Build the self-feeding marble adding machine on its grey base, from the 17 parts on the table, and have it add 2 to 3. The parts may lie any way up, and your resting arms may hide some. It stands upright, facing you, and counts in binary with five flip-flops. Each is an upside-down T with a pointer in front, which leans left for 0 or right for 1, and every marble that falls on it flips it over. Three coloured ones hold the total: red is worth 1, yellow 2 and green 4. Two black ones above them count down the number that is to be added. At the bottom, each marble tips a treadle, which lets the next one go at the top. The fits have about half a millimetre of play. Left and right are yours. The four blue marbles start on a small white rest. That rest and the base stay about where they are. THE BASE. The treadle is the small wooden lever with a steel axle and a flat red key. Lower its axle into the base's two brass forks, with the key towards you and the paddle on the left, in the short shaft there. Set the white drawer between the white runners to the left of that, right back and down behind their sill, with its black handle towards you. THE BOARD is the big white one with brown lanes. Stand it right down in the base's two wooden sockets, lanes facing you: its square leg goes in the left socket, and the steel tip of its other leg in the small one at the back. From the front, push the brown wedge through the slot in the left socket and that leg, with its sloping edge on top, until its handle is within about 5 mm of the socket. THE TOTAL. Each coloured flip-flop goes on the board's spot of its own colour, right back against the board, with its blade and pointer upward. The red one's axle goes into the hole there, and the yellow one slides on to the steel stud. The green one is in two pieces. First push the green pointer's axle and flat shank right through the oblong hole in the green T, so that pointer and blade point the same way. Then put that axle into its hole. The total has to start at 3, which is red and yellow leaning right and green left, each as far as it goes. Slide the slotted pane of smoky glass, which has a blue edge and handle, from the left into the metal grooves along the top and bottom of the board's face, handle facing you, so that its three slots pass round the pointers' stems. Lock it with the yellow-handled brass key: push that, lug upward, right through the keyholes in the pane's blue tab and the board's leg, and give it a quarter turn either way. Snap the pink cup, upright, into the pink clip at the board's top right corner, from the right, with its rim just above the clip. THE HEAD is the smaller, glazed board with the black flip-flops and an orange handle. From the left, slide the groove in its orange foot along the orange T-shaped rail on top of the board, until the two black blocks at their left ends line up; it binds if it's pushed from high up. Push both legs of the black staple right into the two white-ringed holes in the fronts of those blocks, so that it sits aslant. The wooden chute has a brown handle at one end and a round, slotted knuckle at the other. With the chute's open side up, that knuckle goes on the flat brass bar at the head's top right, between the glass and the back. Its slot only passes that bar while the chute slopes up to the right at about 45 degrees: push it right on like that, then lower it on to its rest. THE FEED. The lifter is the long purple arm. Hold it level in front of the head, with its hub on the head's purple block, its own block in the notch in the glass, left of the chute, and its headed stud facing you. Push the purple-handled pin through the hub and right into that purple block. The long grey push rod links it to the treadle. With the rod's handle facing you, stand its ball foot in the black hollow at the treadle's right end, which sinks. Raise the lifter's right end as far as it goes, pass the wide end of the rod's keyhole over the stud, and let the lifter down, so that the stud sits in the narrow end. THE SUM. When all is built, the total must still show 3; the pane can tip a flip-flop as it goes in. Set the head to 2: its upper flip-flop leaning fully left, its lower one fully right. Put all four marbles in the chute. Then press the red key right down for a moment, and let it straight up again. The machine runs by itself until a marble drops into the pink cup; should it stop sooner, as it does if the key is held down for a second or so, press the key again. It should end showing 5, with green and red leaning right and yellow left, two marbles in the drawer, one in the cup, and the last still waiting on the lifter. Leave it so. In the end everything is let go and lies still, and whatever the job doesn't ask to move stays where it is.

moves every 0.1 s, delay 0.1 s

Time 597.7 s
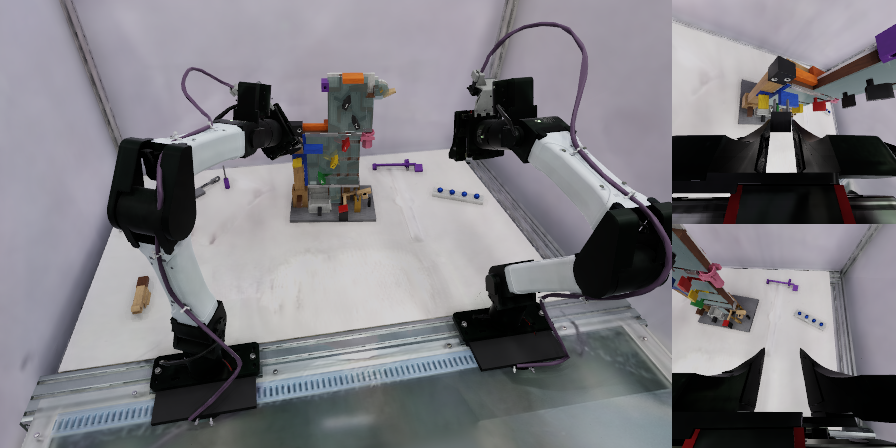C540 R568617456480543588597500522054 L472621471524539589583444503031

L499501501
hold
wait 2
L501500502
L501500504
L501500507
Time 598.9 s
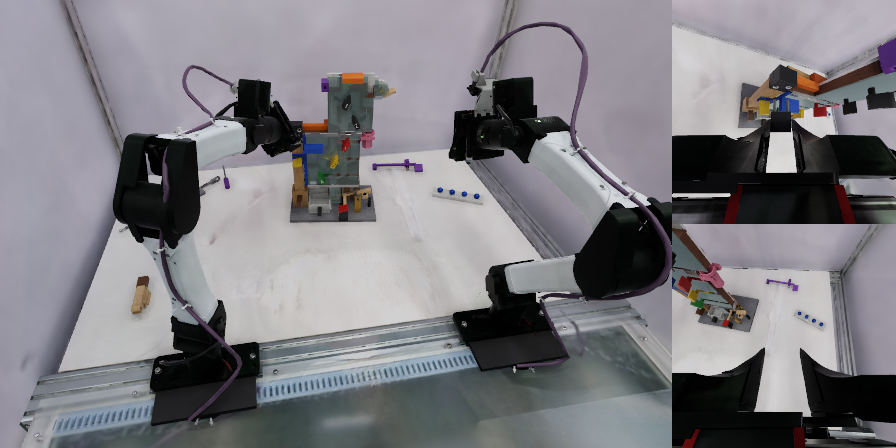C540 R568617456480543588597500522054 L471622474523540589583444504031

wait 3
L501499502
L500499505
L500499507
L500500508500499501490
L499501508
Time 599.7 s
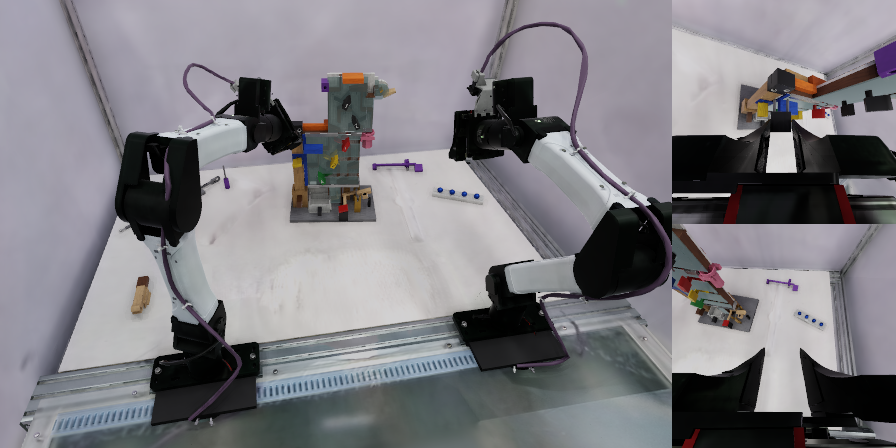C540 R568617456480543588597500522054 L472621476524540589583444503031

L499500508
L499500508
L498500508
L497500508
L497501508
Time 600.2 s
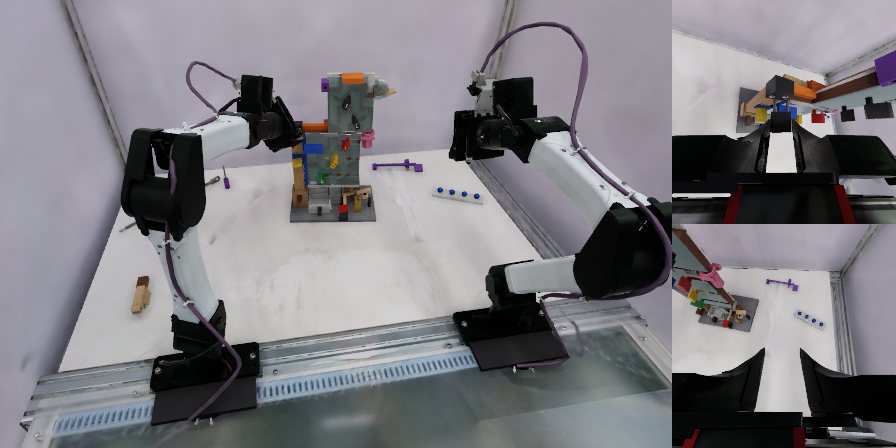C540 R568617456480543588597500522054 L472621479523540589583444503031

L497501505
L498501504
L498501502
L498501502
L498501502
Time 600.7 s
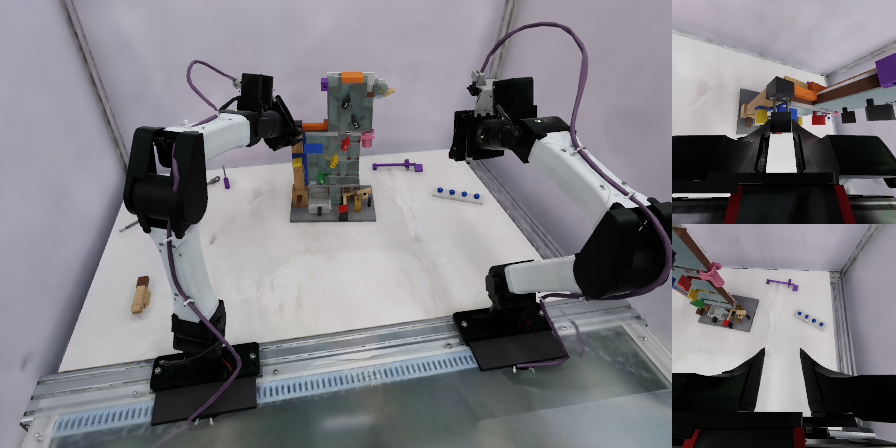C540 R568617456480543588597500522054 L472621480523540589583444504031

L498501502
L498501502
L498500502
L498500502
L498500501
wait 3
L498500501
L497499501
L497499500500498500490
L497499500
L497499500
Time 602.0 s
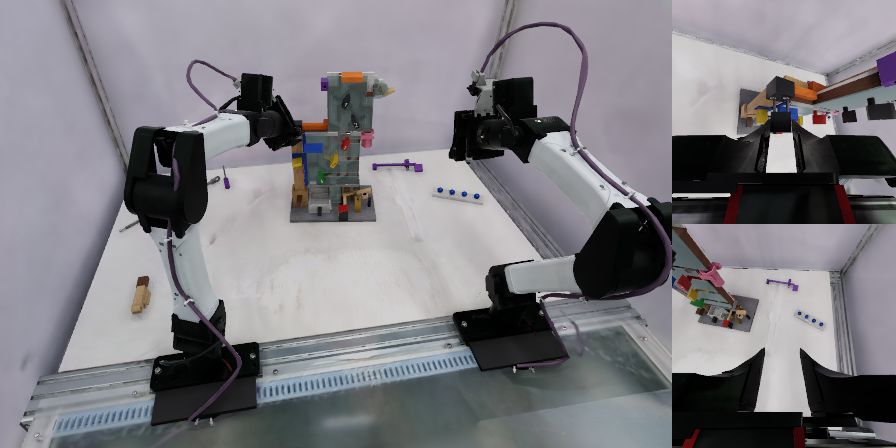C540 R568617456480543588597500522054 L472621480524540588583444503031

L497499500
L497499500
L497499500
L497499500
L497499500
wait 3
L500501504500500500490
L499502507501500501490
L499503508
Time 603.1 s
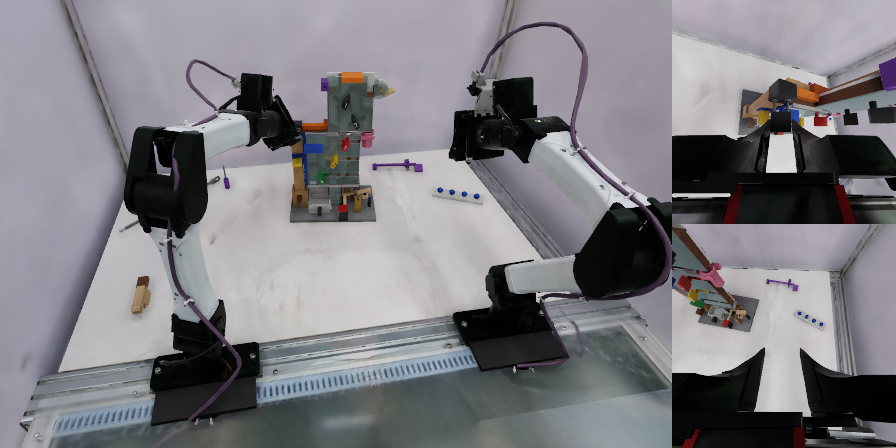C540 R568617456480543588597500522054 L471621480522540589583445505031

L499501510
L498500511502500501490
L498500509
L498499507
L499498507
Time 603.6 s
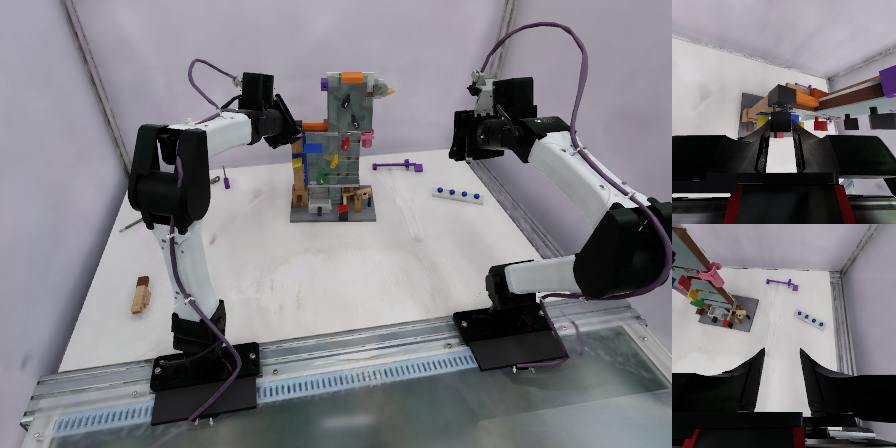C540 R568617456480543588597500522054 L471621482521539589583445505031

L499499508
L499499508
L500499507
L500499506
L500499505
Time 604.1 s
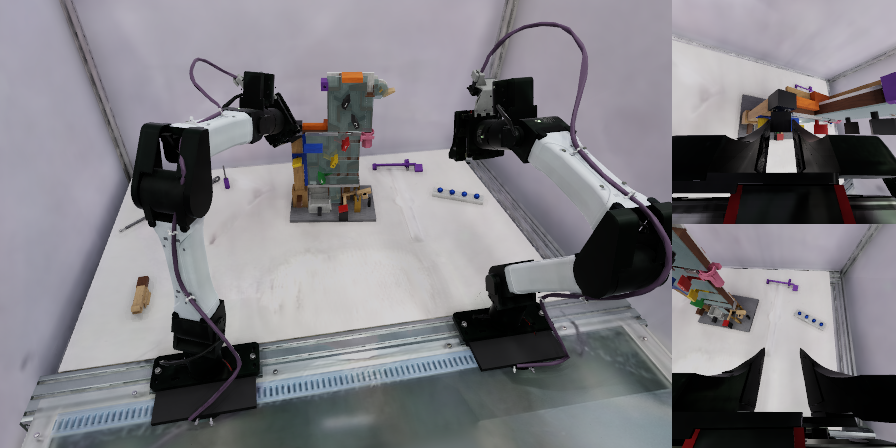C540 R568617456480543588597500522054 L471621484521539590583445505031

L500499503
L500499503
L500499503
L500499502
hold
hold
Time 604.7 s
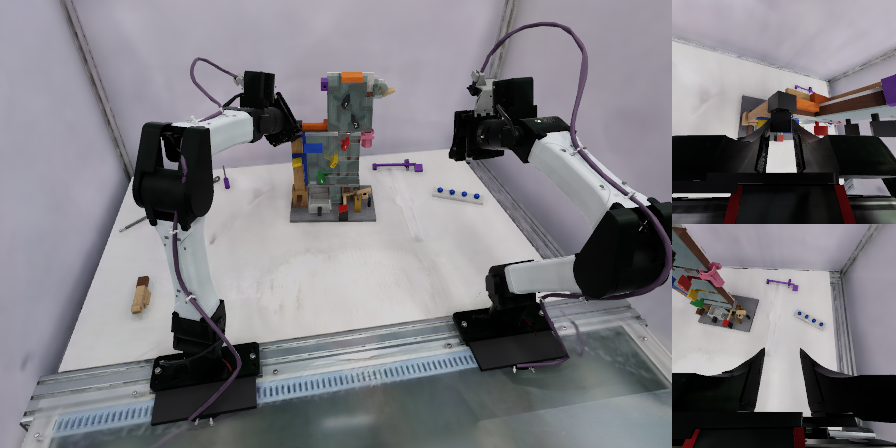C540 R568617456480543588597500522054 L471621485521539590583445505031

hold
hold
hold
hold
L500499501500500500529
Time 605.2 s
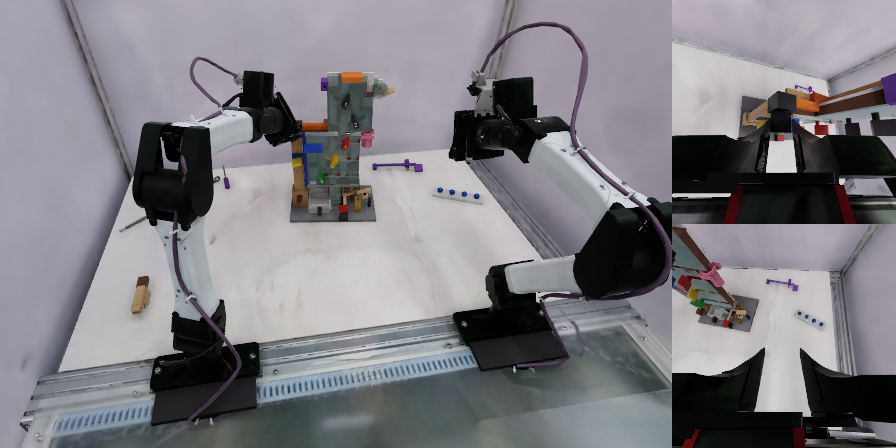C540 R568617456480543588597500522054 L471621485521539590584445504031

L500499501500500499529
L500499501500500499527
L503502498
L506503497
L506503497
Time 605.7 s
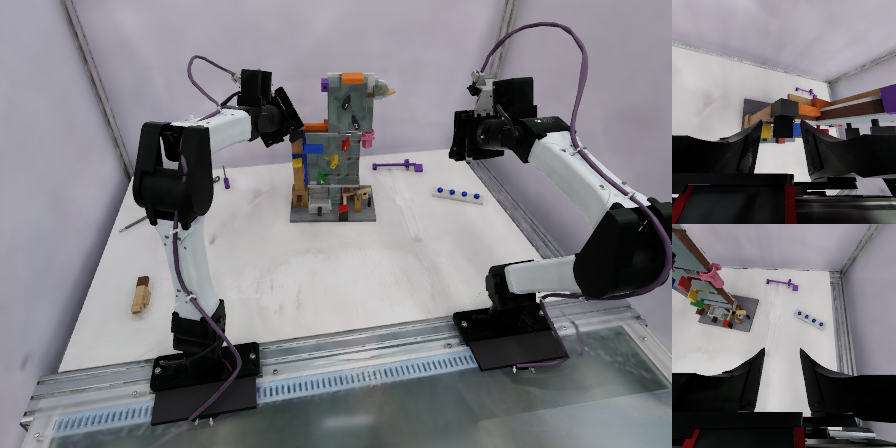C540 R568617456480543588597500522054 L469620486520538590584446504059

L504503497
L500503488497501500500
L498503481496501500500
L497503480495501500500
L494498475496501500500
L492490473497501500500
L492483475500501499500
L493478479501501499500
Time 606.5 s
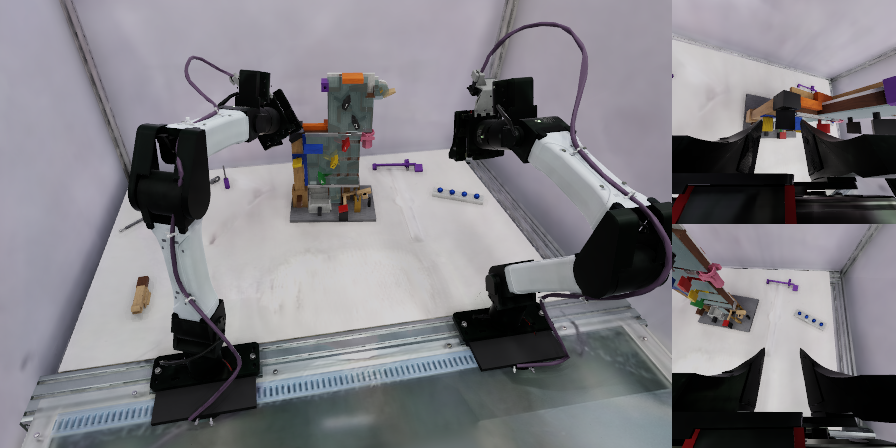C540 R568617456480543588597500522054 L469619482520540589584446505059

L494485485
L496494488
L498499490
L499499490
L499498491
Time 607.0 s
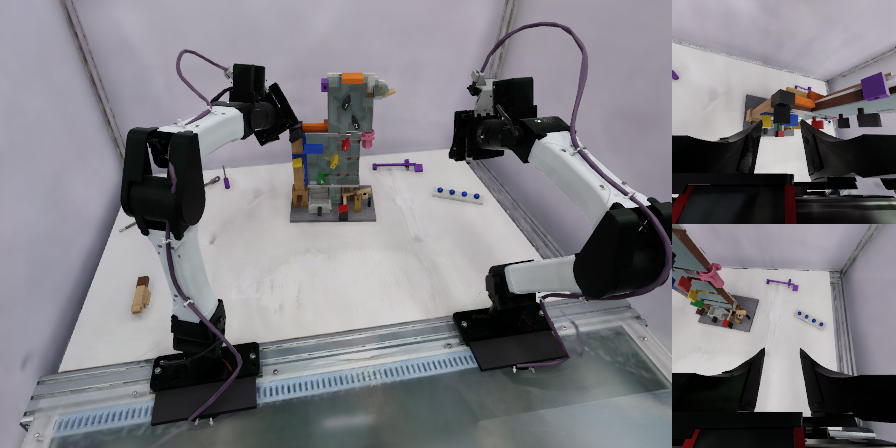C540 R568617456480543588597500522054 L467616480520538590584446505059

L499497491
L499497492
L498497494
L499499496
L499503498
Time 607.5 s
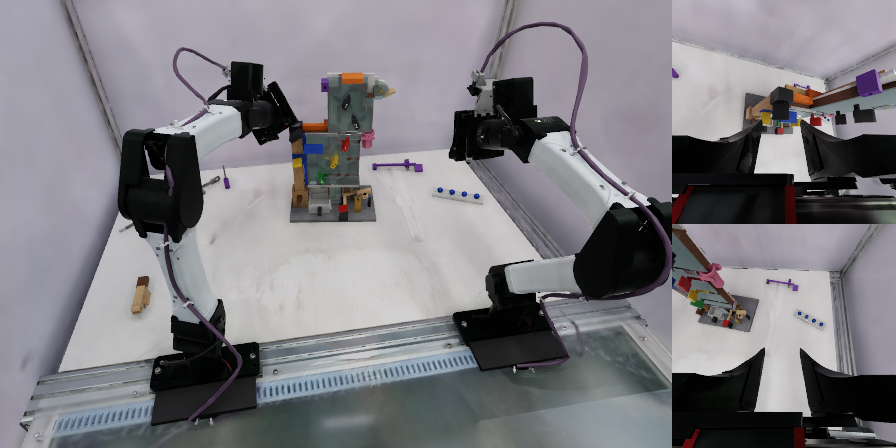C540 R568617456480543588597500522054 L467614478521538590583445504059

L500506500
L500506500
L500504501
L500503501
L500502501
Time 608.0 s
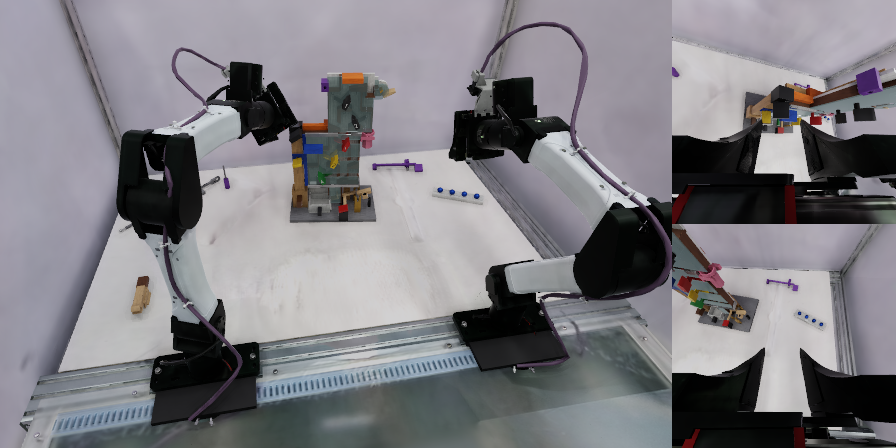C540 R568617456480543588597500522054 L467614478521539590584445504059

L500502501
L500501501
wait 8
L487507497499500503500
L474513493498500505500
L468515490497500506500
L464511486498500506495
L465503483500501506495
L464501480501502507500
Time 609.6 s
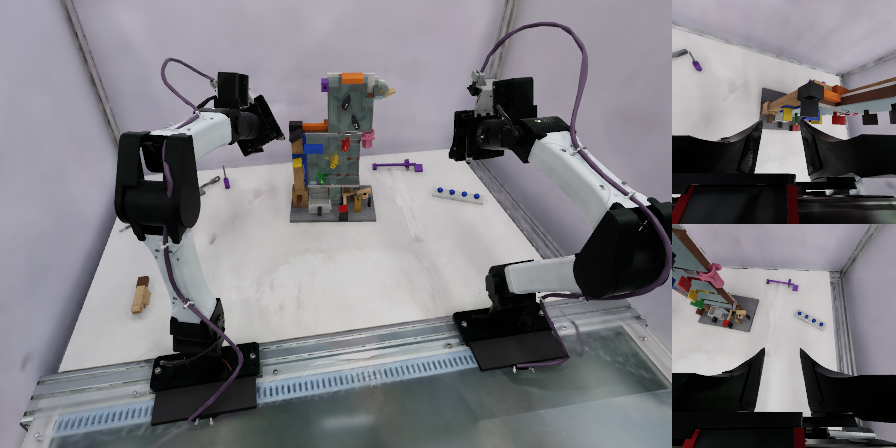C540 R568617456480543588597500522054 L456623476516546587586451510056

L474499484502502505500
L476503484501503506500
L476506482500503506500
L469508480499503506500
L475502484500502505500
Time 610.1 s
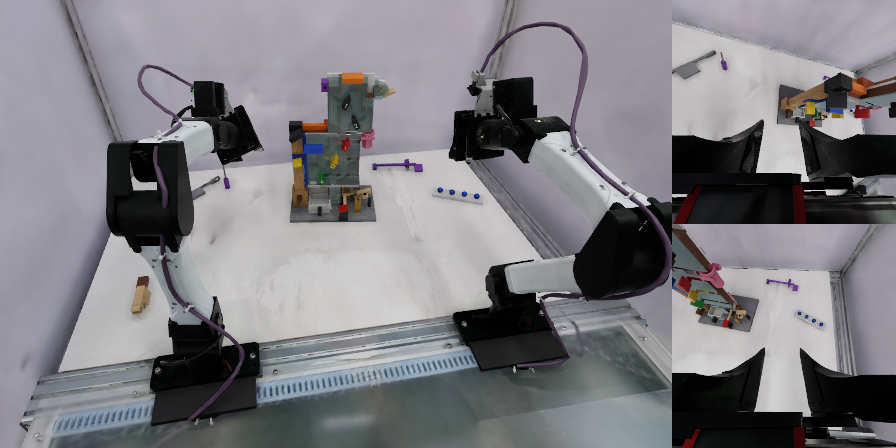C540 R568617456480543588597500522054 L443627470513548587590457511055

L476502482500502505500
L478506479500503505500
L473511474499503505500
L478506479500503504500
L479505479500503505500
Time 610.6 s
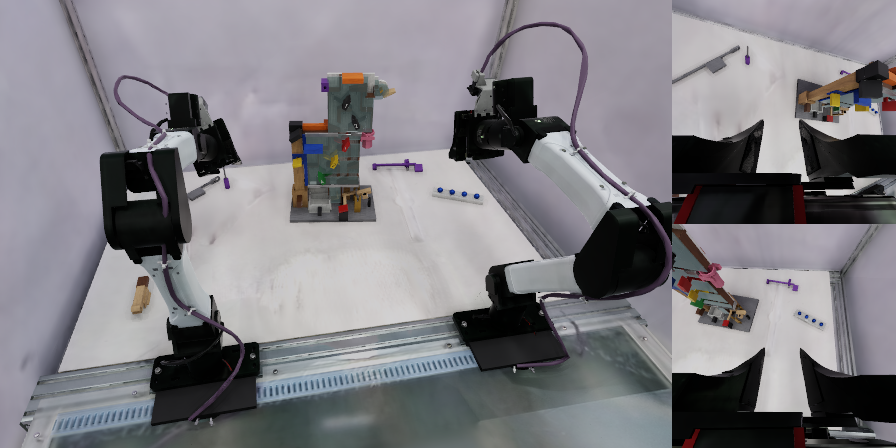C540 R568617456480543588597500522054 L430632464508551586592463513055

L481506477500504505500
L477511472499504505500
L481507478499503504500
L482508477499503504500
L485510476500504504500
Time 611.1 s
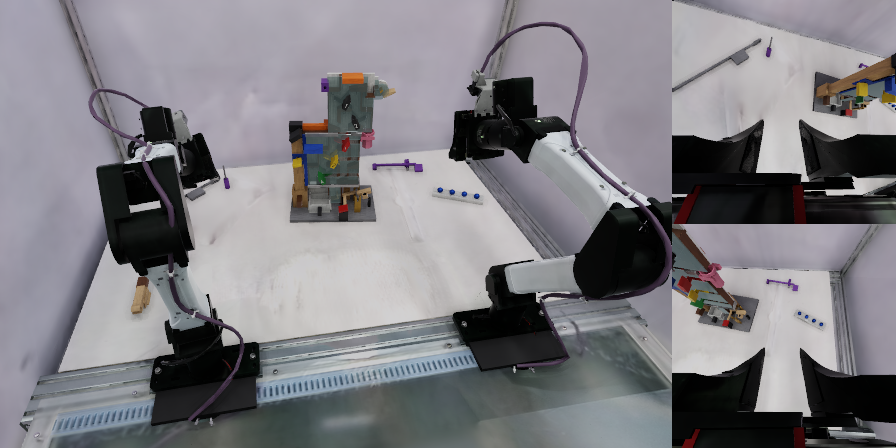C540 R568617456480543588597500522054 L418637455503553584594470515055

L481515469499504504500
L485509476500503503500
L486507477500503504500
L488510476500504504500
L484515469500504504500
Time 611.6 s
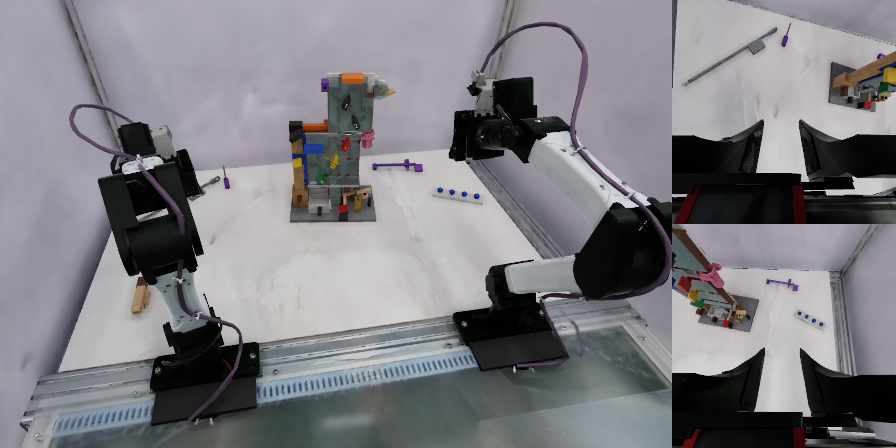C540 R568617456480543588597500522054 L410643446501556583596475515055

L487511476500503503500
L487509477502504504500
L487509478503505506500
L483511474504505507500
L479513471504503507500
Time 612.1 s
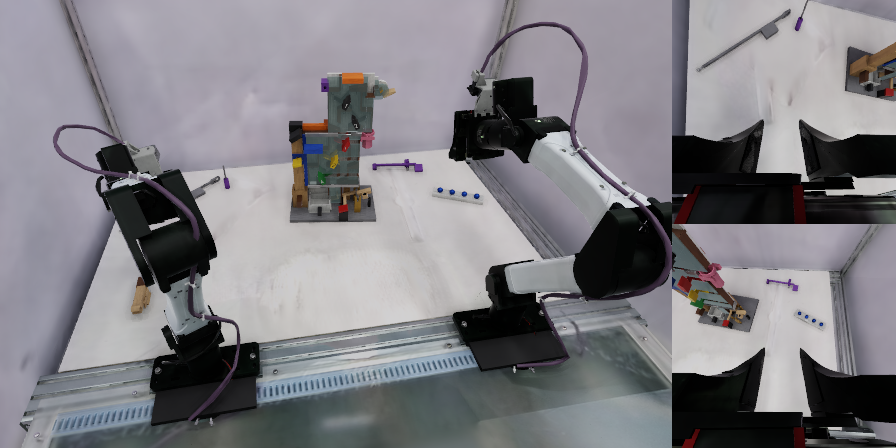C540 R568617456480543588597500522054 L401650434497557582596480518055

L482513473505504508500
L485514472504505508500
L492508481504505506500
L493508481504505506500
L493510479505505507500
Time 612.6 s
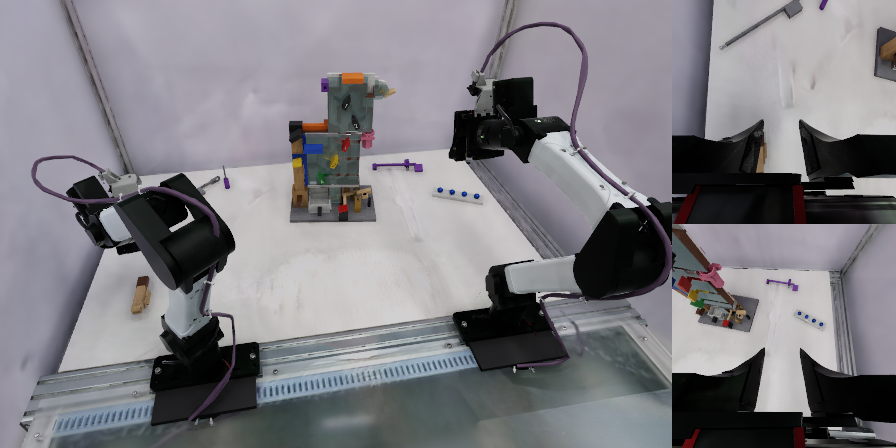C540 R568617456480543588597500522054 L393657422491557582597486520055

L491515472505504507500
L493511479504503506500
L496509481505504507500
L498507483505505507500
L499509480506504507500
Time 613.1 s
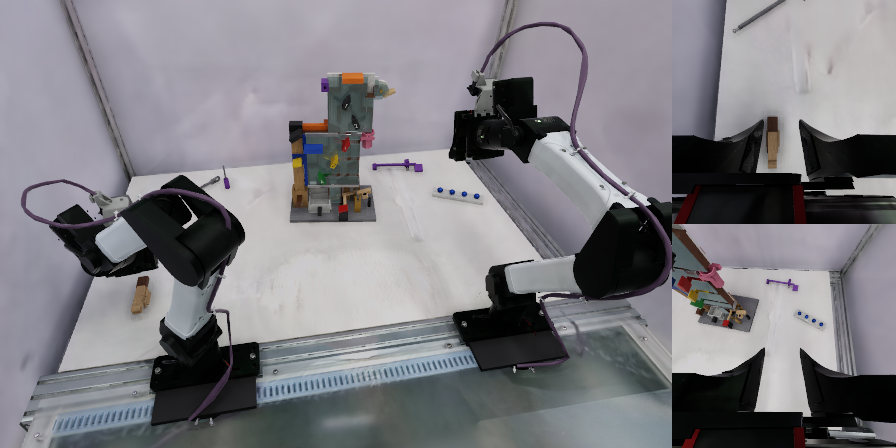C540 R568617456480543588597500522054 L389664412487555582597492521055

L498508482505503506500
L502503491505505505500
L503500495505505504500
L503500496504504503500
L504502494504503502500
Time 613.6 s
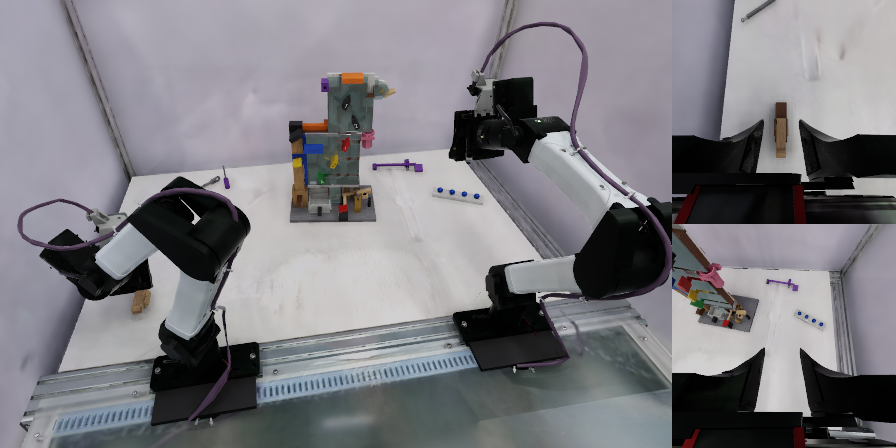C540 R568617456480543588597500522054 L387668405482552583598498522055

L505502495503502501500
L506502496503502500500
L505501497503502500500
L505501496504502500500
L505500498504502500500
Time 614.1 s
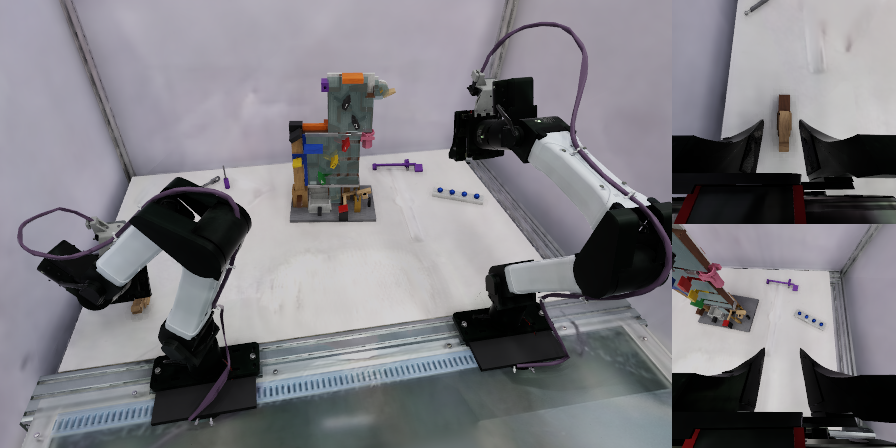C540 R568617456480543588597500522054 L386670401480552583597500523055

L506499500504503499500
L507498503503504499500
L506497504503503499500
L507497504503503498500
L507497504503503498500
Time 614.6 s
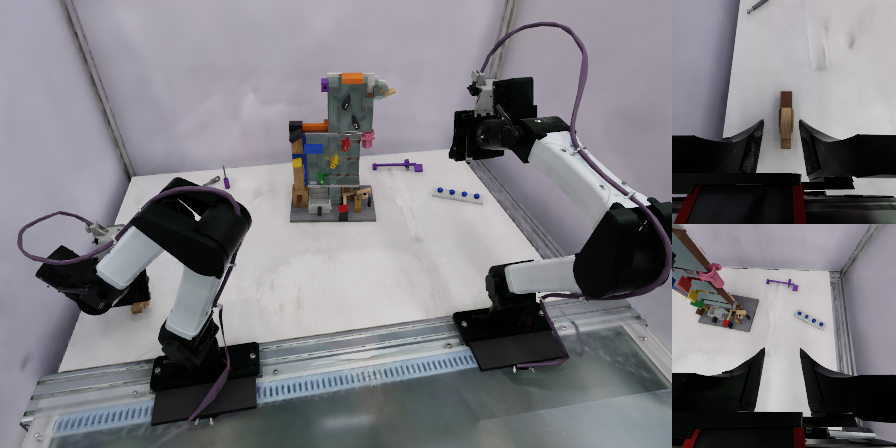C540 R568617456480543588597500522054 L386671400479551583597502523055

L506498504503502498500
L505499502502502498500
L504500501
L503500500
L502501500
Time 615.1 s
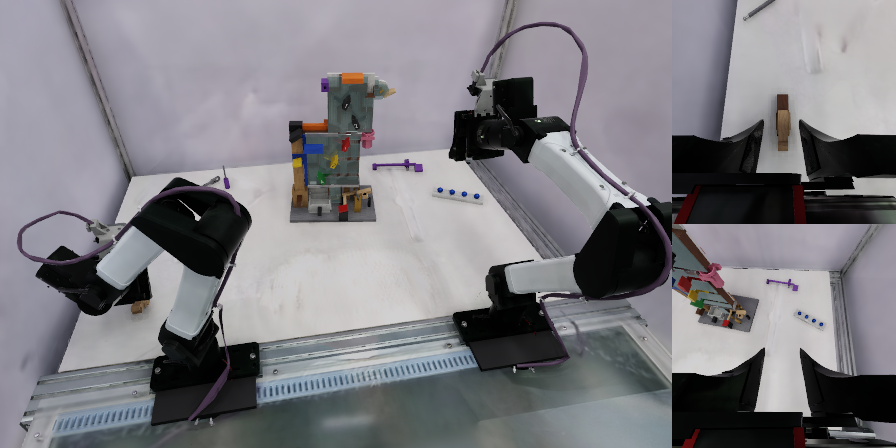C540 R568617456480543588597500522054 L387670401482549585598500521055

hold
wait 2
L500508503
L500515506499499500500
L499517507
L496517507
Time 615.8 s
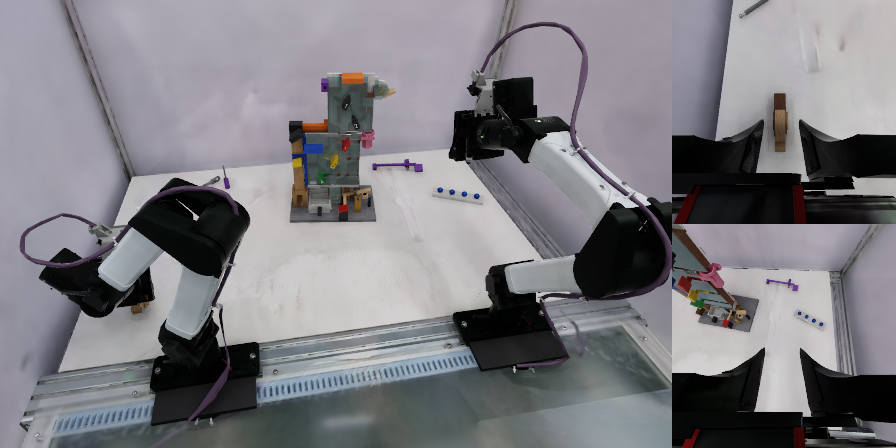C540 R568617456480543588597500522054 L390673402484549586598497519055

L490513505498497503500
L488511504498497504500
L489509503498497503500
L490508503499497503500
L491508503499497502500
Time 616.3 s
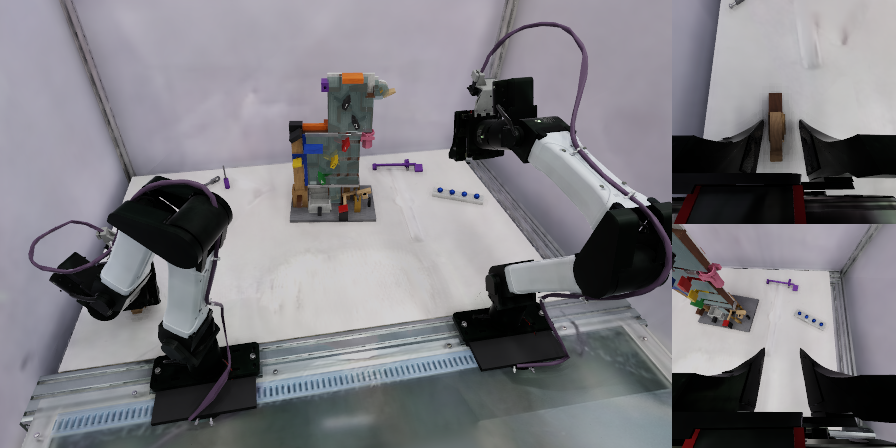C540 R568617456480543588597500522054 L389677404484549586598498519055

L492508502499497502500
L492508502498497502500
L492507502498497502500
L493506501498497502500
L494504500499497501500
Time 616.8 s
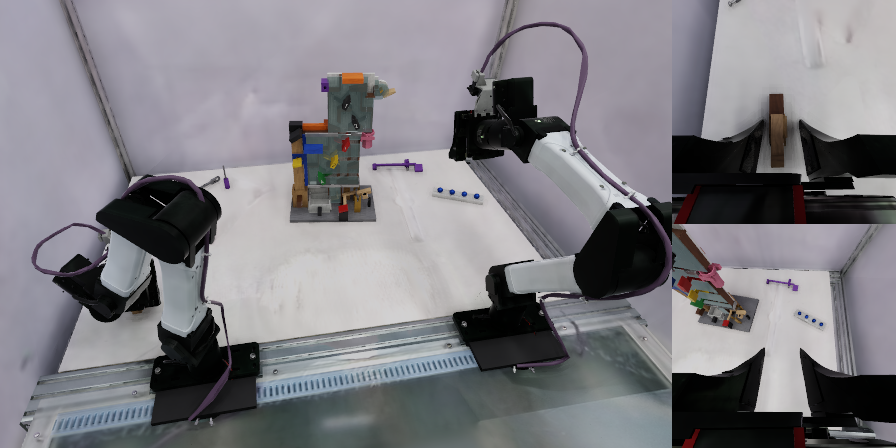C540 R568617456480543588597500522054 L388679405484549586598499519055

L494503500499497501500
L494503500499497501500
L495503499498497500500
L496503499498497500500
L497502499
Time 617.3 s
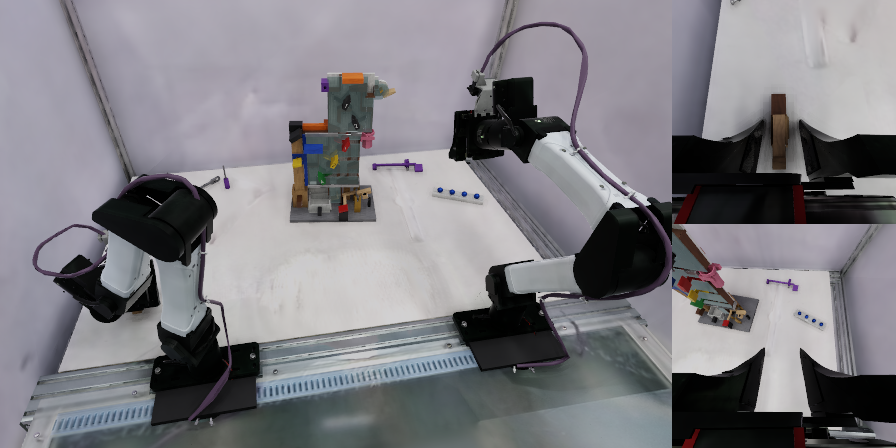C540 R568617456480543588597500522054 L388680405482549585598500520055

L498501500
hold
hold
L500500500500501500460
L501500500500501500460
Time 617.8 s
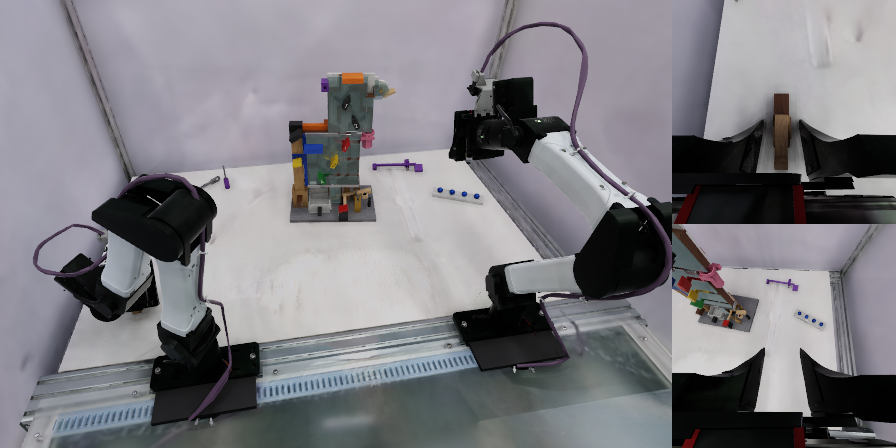C540 R568617456480543588597500522054 L387680405481550584597500522043

L501500500500501500460
L500499500500501500474
L500499500500501500474
L500499500500501500474
R498500500495503503500 L498491501501501501490
R494501499491506506500 L496482502
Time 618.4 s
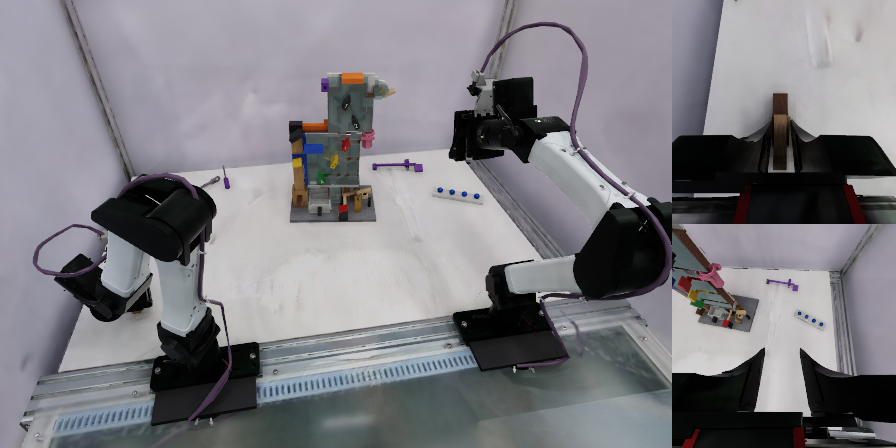C540 R568617456480543588597500522054 L387680405481550584598500522027

R491501499486509510486 L497470504500502504490
R490499497484512513486 L496460506499504507490
R491502495482513514490 L499460515499509512490
R491502493481515515500 L504469521497514514490
R488504491480514516500 L506481522497514513490
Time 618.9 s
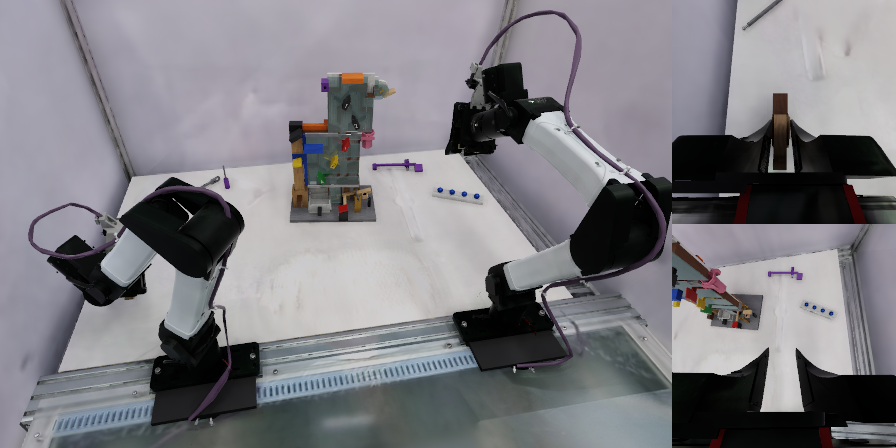C540 R565617458482554582598514512040 L386670408482549586598508516026

R485505490479513517500 L502485519498511513490
R485506489478513517500 L496483517500508514490
R485505489478512517500 L493479518501508516490
R486505489478513516500 L495474524502511519490
R488505489478514516500 L498470530503514522490
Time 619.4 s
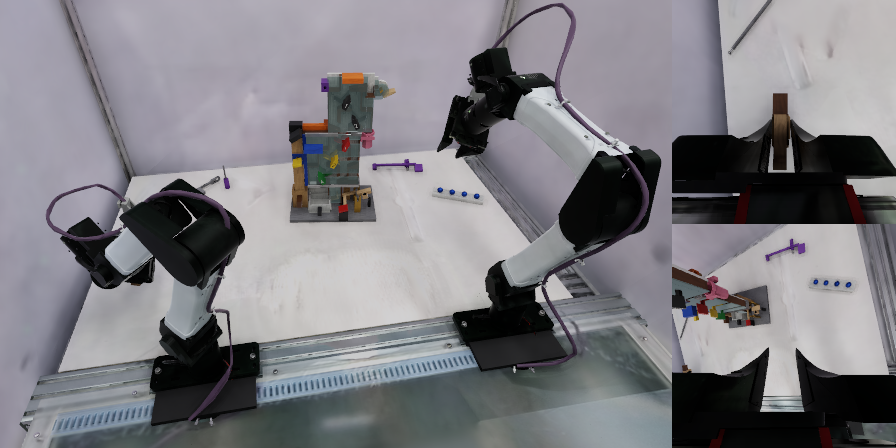C540 R560617458483570570594534490040 L390667415491550586598520498026

R489504489478515516500 L503468535504516524490
R490504489478515517500 L505466536505517525490
R489504488477514517500 L507464536506516525490
R489504488477514517500 L507462536507516526490
R487503488477514516500 L510460537508516526490
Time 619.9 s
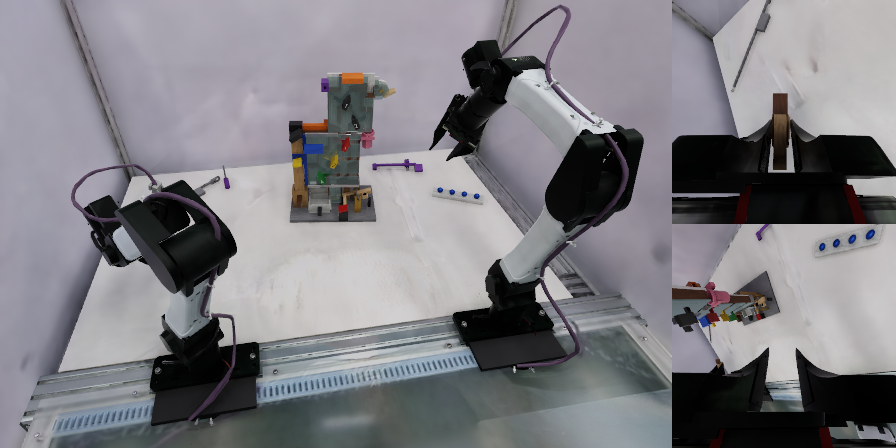C540 R557618458480580557584544468040 L397661426502548588590537478026

R486502487477514516500 L512459537509516526490
R486501487477514516500 L515457536511515525490
R487501487477514516500 L517456535512515524490
R490501488482510512500 L509463526511510519490
R490501488482510512500 L510461525511509518490
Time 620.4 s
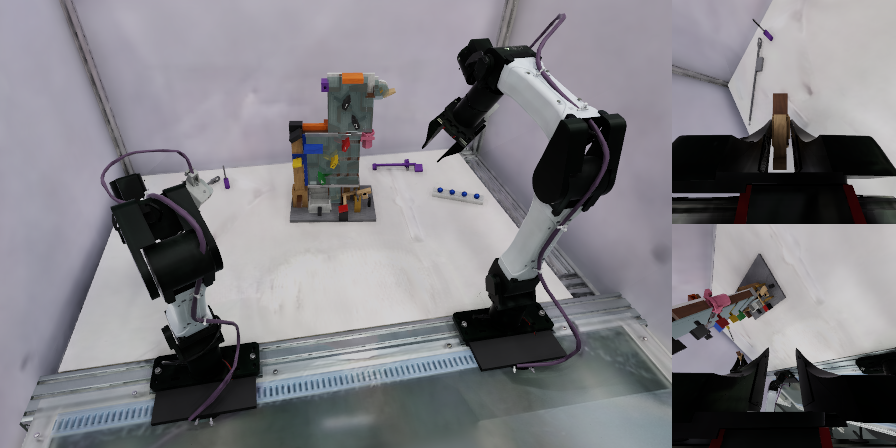C540 R553618458473587542569548446040 L406654437513545588572557460026

R489500488482510513500 L513459525512510519490
R491499489484509511500 L513462523511509517490
R491500490483509512500 L518459524513510517490
R489499489482509512500 L519458523514510517490
R491498490484508511500 L517460522513509515490
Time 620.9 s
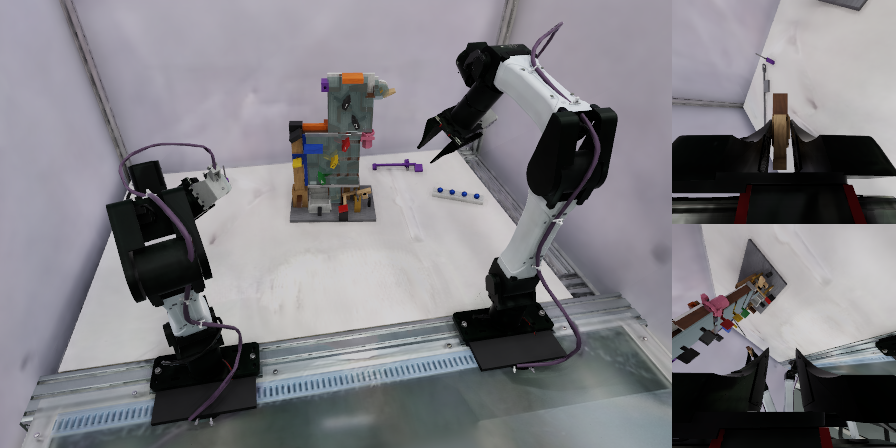C540 R550619457466589531556546431040 L415648444521542588554570454026

R490498490483509512500 L521461525514509515490
R489498489482510513500 L522464528514509515490
R490497489484509511500 L521469526512508514490
R489499489483509511500 L523470528513508513490
R490500489482509511500 L523470529514508513490
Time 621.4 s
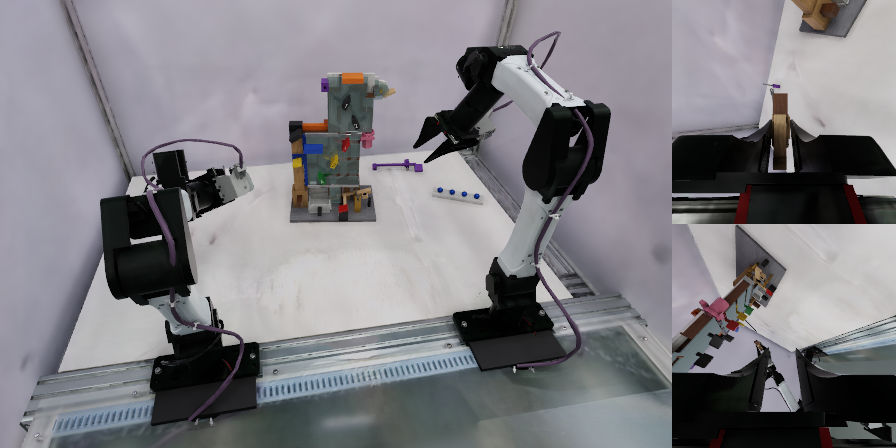C540 R547620457458588522543541420040 L427642451529539587536580452026

R490502488481509511500 L527469531515508513490
R490503488480509511500 L531468531516509512490
R490502488480508511500 L532466530517508511490
R490503487480508512500 L534465529518508511490
R492503487483507509500 L522467523516505508490
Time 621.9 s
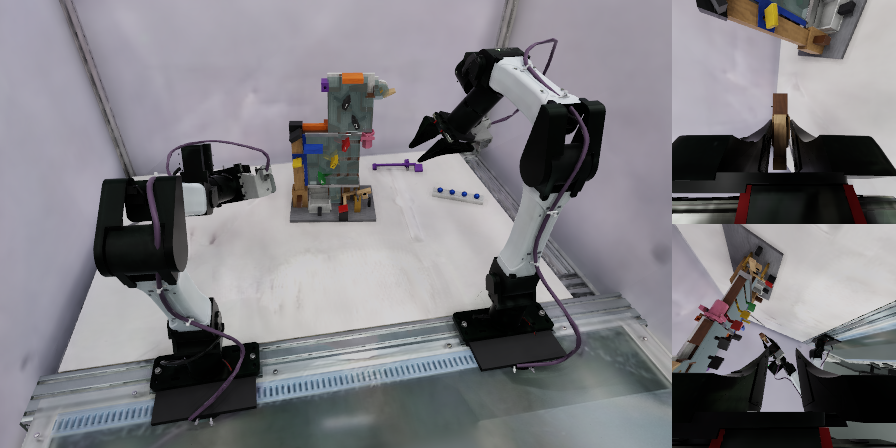C540 R545620457451586516533535412040 L440640459538537585520586454026

R492502487484506509500 L524467521517504508490
R492500488485506509500 L526467520517504507490
R491499489484506510500 L536466522518506507490
R493501489486505508500 L529468519516505505490
R494501490486505507500 L527467517517504505490
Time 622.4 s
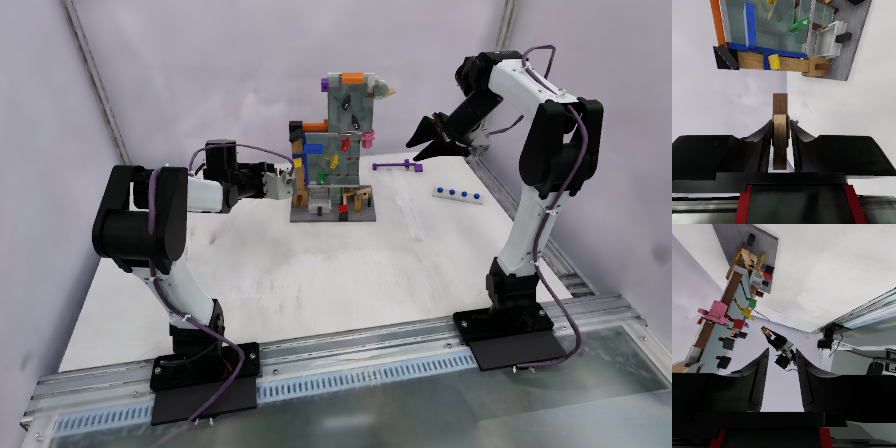C540 R542619456445583511524529407040 L454638463545533583507591460026

R494501490487505507500 L529466515517504505490
R494500491487505507500 L539465516518506505490
R495501491488503506500 L531467514516504503490
R497501491490502505500 L529467512517503503490
R498502491491501504500 L530466510517503502490
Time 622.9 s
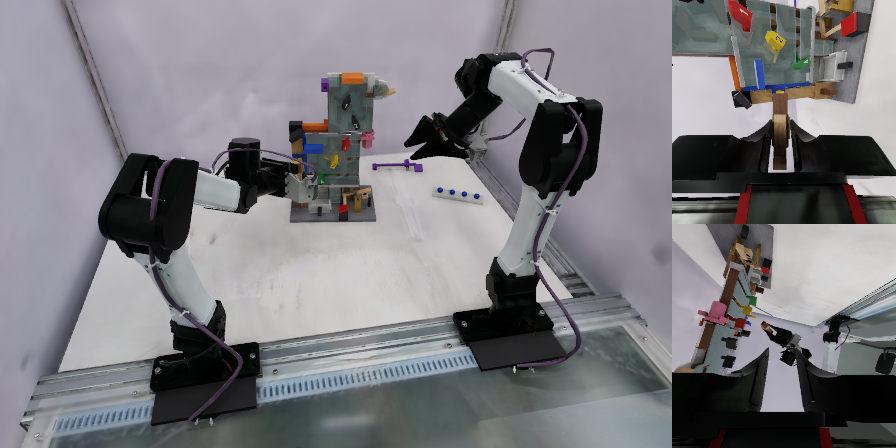C540 R541619456442581509519524405040 L467636466552528581497595468026

R498502491491501503500 L540465509518505502490
R498503491492501503500 L532467509516504501490
R498503491492501502500 L530467507516503501490
R499503493494501502500 L531466505517503500490
R500501496496500501500 L540465503518504500490
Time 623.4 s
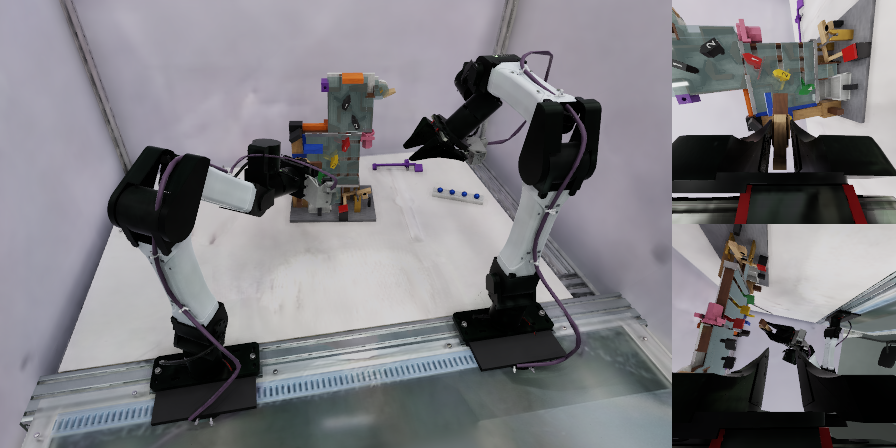C540 R541619455439579505517519403040 L481634466558523578490597479026

R500500498 L533467503516503499490
L531467502516502498490
L530466501516502498490
L538465498517503498490
R500498501 L532467498515503497490
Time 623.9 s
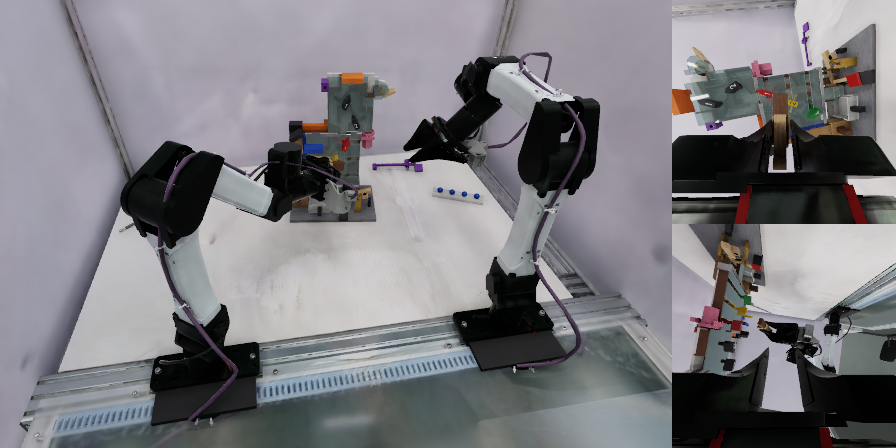C540 R541620454439579503516516403040 L497632463565519573484598489026

R500498501 L530467497515503497490
R500498501 L529467496515502496490
R500498501 L537466492516503496490
R500498501 L532468493514503495490
R500498501 L528468493514502495490
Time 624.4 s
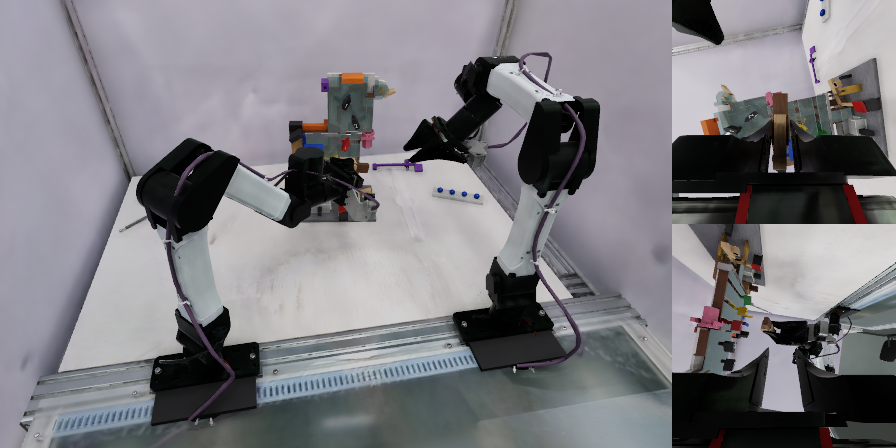C540 R541620454439579503516516403040 L512631458572514568482598499026

R500498501 L522468495513501494490
L524467494513501494490
L524469493512501494490
L518470495511500494490
L512471497510499494490
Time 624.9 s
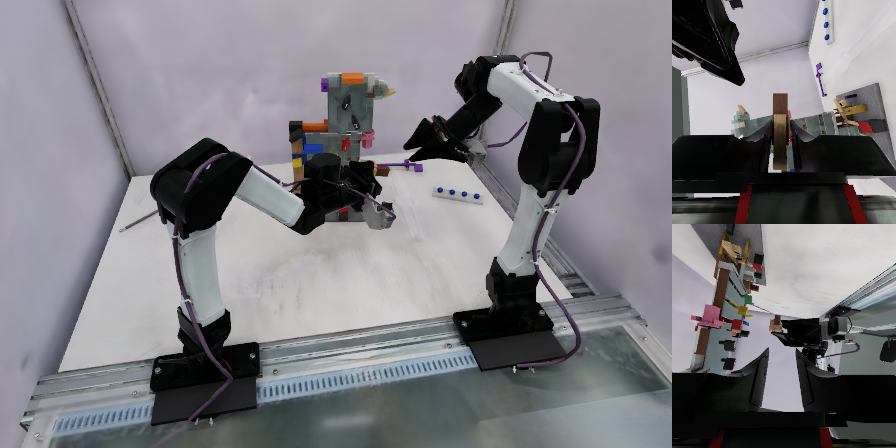C540 R541619454439579503516517403040 L521630454576510564482598506026

L508473498509499494490
L508473498508499493490
L508475498508499493490
L508476498507499494490
L507477498507499494490
